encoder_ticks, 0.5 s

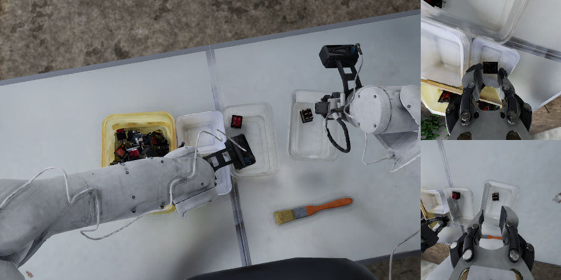R joints -58 -34 55 -101 -20 31 62, 446 -292 136, 36 16 -92, -5 -98 -19, 35. L joints 7 -81 29 -84 16 9 -47, 352 -13 52, 14 -14 -98, -96 -25 -10, 29. Camera 204 2 1078, 22 -4 -97, -18 -98 0
1384,1657,2668,904,1819,2402,2757,35,2125,1124,2378,1088,2225,2148,1510,29

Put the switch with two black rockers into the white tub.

1384,1657,2668,904,1819,2402,2757,35,2144,1123,2371,1097,2245,2150,1507,41
